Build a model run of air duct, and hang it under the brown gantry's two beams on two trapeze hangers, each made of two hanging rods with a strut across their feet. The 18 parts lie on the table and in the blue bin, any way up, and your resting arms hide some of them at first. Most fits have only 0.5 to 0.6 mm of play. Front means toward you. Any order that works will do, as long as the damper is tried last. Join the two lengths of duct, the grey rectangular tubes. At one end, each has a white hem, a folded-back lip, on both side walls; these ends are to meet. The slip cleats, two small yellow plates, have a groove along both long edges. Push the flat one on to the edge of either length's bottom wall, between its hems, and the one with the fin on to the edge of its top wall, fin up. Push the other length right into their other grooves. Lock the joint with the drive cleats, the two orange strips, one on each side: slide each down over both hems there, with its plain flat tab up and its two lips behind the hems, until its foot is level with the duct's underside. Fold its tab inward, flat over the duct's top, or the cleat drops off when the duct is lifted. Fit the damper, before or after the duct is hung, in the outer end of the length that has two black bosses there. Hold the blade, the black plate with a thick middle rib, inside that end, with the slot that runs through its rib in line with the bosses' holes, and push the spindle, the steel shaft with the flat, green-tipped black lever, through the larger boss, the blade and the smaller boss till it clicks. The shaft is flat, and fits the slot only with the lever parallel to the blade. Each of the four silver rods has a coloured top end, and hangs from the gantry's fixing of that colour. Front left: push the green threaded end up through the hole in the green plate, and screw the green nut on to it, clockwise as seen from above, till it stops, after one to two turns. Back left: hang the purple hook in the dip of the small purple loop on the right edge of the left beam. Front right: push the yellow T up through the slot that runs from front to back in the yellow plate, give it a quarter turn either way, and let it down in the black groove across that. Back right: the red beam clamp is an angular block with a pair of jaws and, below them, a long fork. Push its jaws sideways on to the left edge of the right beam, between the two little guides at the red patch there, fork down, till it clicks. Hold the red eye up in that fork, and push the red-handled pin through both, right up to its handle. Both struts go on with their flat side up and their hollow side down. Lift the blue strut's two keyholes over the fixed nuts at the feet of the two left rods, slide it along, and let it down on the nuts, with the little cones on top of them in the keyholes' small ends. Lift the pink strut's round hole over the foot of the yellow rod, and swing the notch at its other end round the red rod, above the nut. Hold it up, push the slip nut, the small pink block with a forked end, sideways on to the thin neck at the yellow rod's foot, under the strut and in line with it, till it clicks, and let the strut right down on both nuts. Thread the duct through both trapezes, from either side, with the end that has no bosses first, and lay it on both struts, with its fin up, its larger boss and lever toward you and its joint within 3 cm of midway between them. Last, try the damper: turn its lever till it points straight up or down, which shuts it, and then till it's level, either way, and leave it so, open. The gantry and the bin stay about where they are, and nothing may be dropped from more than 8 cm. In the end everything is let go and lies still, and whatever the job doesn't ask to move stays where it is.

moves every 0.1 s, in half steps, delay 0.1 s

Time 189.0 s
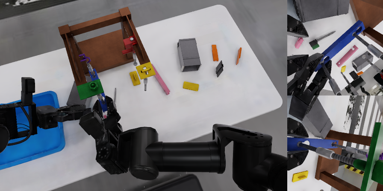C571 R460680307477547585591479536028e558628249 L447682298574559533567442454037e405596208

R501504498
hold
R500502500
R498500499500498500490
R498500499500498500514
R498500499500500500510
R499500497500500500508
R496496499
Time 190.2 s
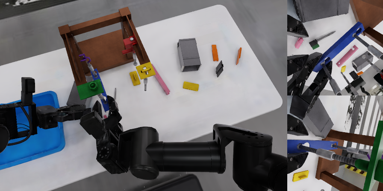C571 R460680307477547585591479536036e559628249 L447682298574559533567442454037e405596208

hold
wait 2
R511488480
R521476461
R524476447
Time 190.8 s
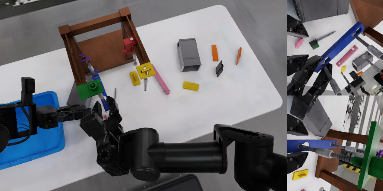C571 R462678304477546586591479536036e560628249 L447682298574559533567442454037e405596208

R527476444
R543500464 L509492499504498501492
R557524485e562518472 L516486495508496501492
R558530496e559518469 L517484493508498501494
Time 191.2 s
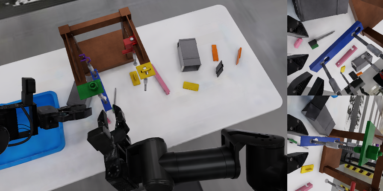C571 R469675296476546586591479537036e568630247 L448681298573558535568443454033e404596206

R559532500496502501500 L529476488512496502500
R563530512496500501500 L542462488518492502500
R566530515494500500500 L551458481521494501500
R561524524487500500500 L556456478523494501500
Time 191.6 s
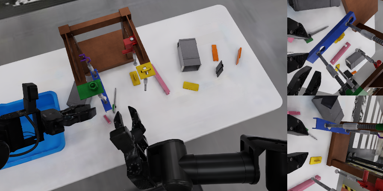C571 R481681297476548584591480537036e580631244 L453676297570555545571449451029e399595196

R560518536484498499500e556488502 L557454479523492501500
R559510545486500498500e554484503 L557454479523492501500
R558508547480500498500 L554458484523492501500
R553504549477498499500 L551464485520492502500
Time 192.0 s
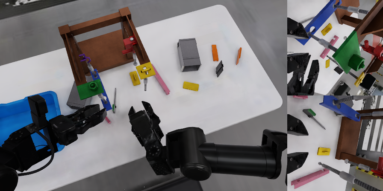C571 R493686303476559577590484541036e591628246 L464666294565548559576460448029e396594186

R553492562479500499500 L551468487520492502500
R533494540488500498500 L533480490513496500500
R534494543490500499500 L529488495513496500500
R543506542479498499500 L532484506520492504500
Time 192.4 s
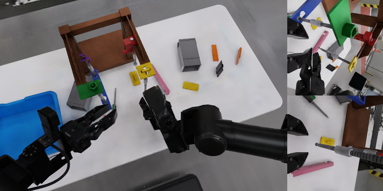C571 R501686311475569567589489544036e598621251 L472661293561540568579468448029e396595182

R560500566480500498500 L548484501520492502500
R538496546488500498500 L532492500513496500500e513526492
R538498544486500498500e508484515 L527498507515494501500e518534497
R545506542478498497500e506478521 L531496521522490503500
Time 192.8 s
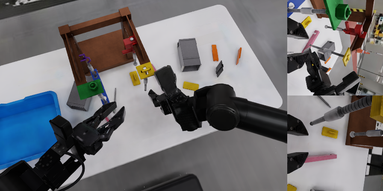C571 R510687319475578557588494547036e602615256 L478658294557532576582477448029e399601182

R556498560482502498500 L541500518521492501500
R541498547486502498500 L537508527525490502500
R529500533490502497500 L536512533526488504500
R518500521494500500500 L530516525518490502500
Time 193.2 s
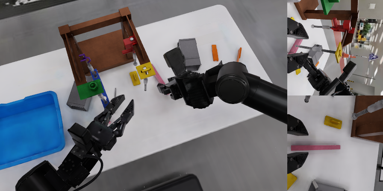C571 R518688327476586546587499548036e603611260 L486657300551518584586488451029e406610185

R509500511 L522512522514492502500
R506500506 L518510521514494502500
L517506518512494502500
L510510514508494501500
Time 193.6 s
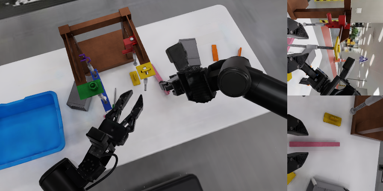C571 R519688329475586544587500549036e603610262 L492658305546508588589495454029e414618189

L509504511508496501500
L505504510506496502500
L507502511506496502500
L507502511508496501500
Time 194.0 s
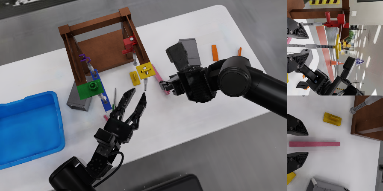C571 R519688329475586544587500549036e603610262 L494659307543504590590498457029e418622191

L507504511508496501500
L504506508
hold
hold
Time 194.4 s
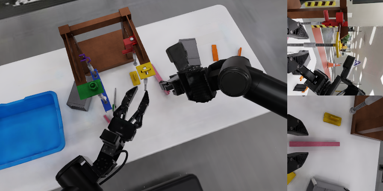C571 R519688329475586544587500549036e603610262 L496660308542500591591500458029e422624192

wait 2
R499508502
R496516505
R492536512
R487548513
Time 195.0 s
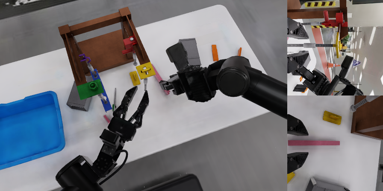C571 R519690330475586544587500548036e602610262 L495660309542500591591500458029e422624192

R494534506
R494528506
R492530512
R491532508499500497500
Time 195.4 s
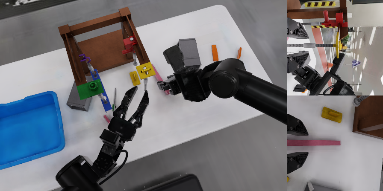C571 R518697333475586544587500548036e598612262 L495660309542500591591500458029e422624192

R494520504
R492514506
R494516506
R492516504
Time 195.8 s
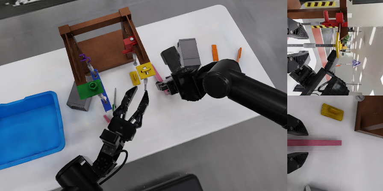C571 R517702334476587544588500548036e594613263 L495660309542500591591500458029e422624192

R494512504
R494512504
R494512506
R495510503
